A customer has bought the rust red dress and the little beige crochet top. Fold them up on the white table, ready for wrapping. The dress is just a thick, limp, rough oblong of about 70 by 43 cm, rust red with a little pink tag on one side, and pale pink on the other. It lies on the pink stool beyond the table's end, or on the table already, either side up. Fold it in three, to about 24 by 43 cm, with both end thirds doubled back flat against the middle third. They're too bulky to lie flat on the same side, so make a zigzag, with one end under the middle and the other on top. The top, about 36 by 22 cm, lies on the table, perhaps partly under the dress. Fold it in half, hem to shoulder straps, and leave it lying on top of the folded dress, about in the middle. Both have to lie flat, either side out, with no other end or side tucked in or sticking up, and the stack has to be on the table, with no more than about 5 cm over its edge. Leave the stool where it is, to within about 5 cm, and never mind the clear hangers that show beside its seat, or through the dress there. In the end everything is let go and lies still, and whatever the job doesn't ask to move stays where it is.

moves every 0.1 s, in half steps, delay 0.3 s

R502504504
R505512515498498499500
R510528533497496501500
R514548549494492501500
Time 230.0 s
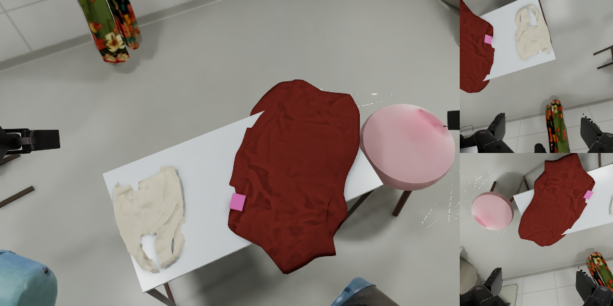C565 R596640331498588548400502493087 L421643323500588547400502496088

R516566565493490500500
R512586579491488499500
R501606591489486498500
R490628598488484500500
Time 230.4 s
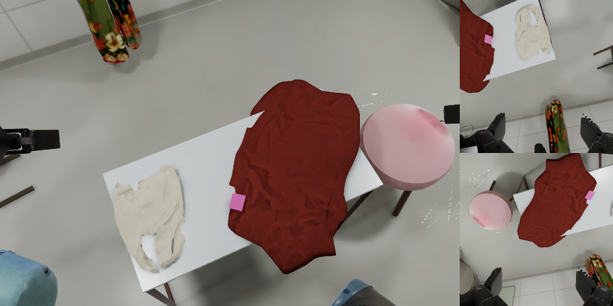C565 R598646337497589546401502490087 L421643323500588547400502496088

R476648601488482497500
R459668597488482497500
R441688588486480496500
R422704574484480495500
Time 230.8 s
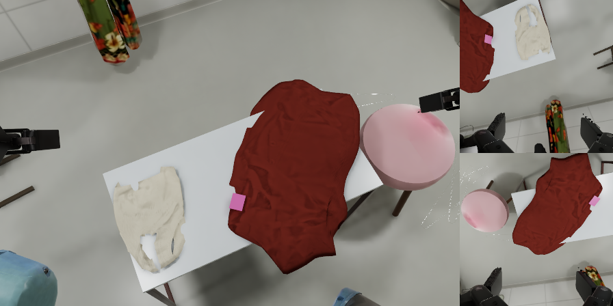C565 R598666354494591540402502481087 L421643323500588547400502496088

R404718557485478493500
R387726535487476491500
R379730508487476491500
R372730478486476489500
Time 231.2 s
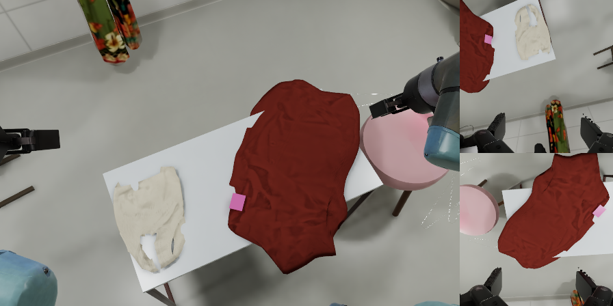C565 R587700369492595531405502468087 L421643323500588547400502496088

R370728450486476489500
R375720425489476488500
R384706402490476489500
R396690381491478487500
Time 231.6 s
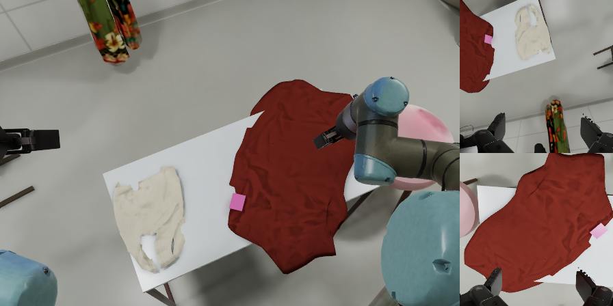C565 R565742370494597522411505454087 L421643323500588547400502496088

R411672367491478487500
R428654359491480487500
R446632358493480488500
R460612363495480490500
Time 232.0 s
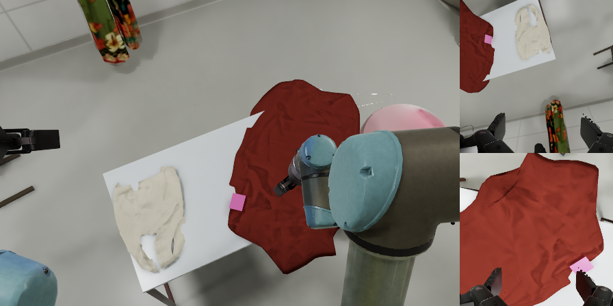C565 R542783349499599515421509439087 L421643323500588547400502496088

R471594370495482490500
R483578382496484491500
R491560399498488492500
R498544418500490493500
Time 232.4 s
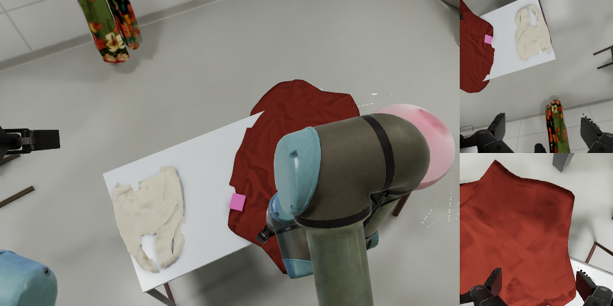C565 R534803327504599512429511431087 L421643323500588547400502496088

R501530439499492494500
R503518462498496496500
R502508482
R500502496
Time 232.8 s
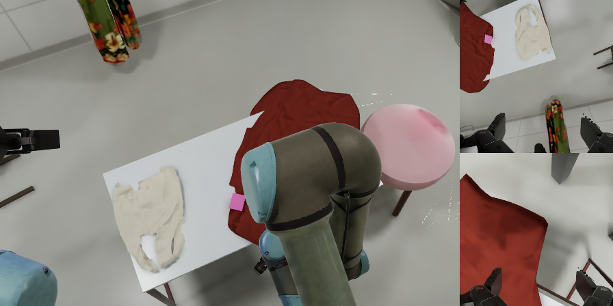C565 R532813310508599511435514425087 L421643323500588547400502496088

hold
hold
hold
R504512505500500500485
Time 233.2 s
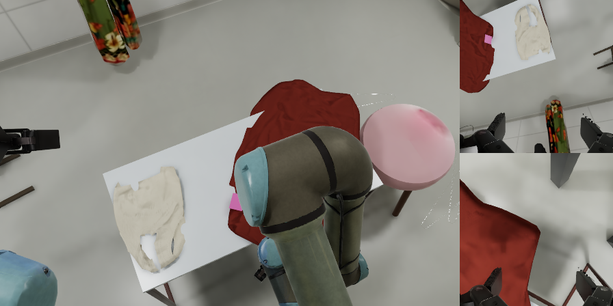C565 R532815306509599510436514424087 L421643323500588547400502496088

R507522512500500500485
R507520512500500500486
R506520513500500500484
R507520512502502501486
R506522513502502501485
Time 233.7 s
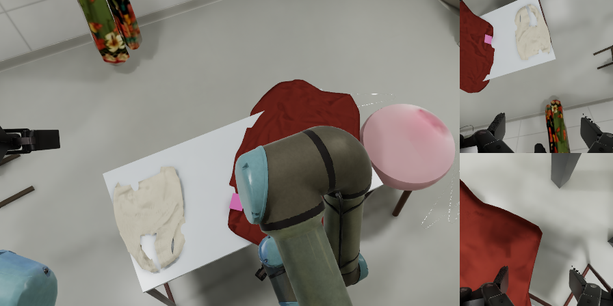C565 R533817307509599510436514424073 L421643323500588547400502496088

R505518510500502500481
R504518509500500500485
R505520508500500500485
R503514507500500500494
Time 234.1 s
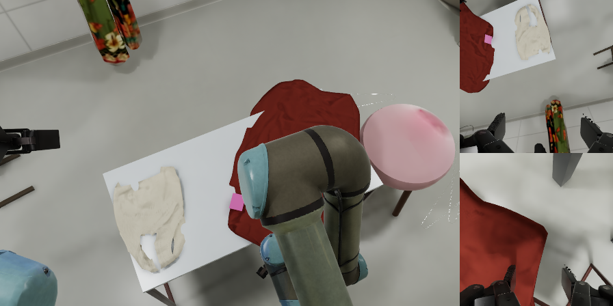C565 R534820309509599511435514425058 L421643323500588547400502496088

R503514507
R504514505
R502516504
R502512504
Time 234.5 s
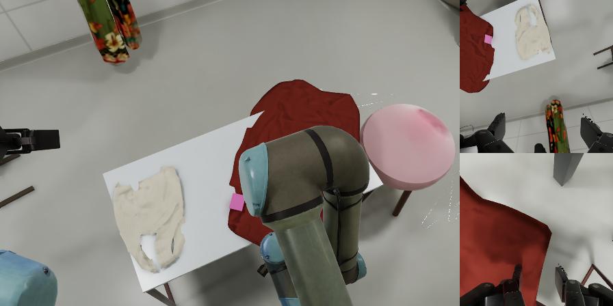C565 R535823311509599511435514425043 L421643323500588547400502496088

R502512504
R502510504
R501508503
R501506503
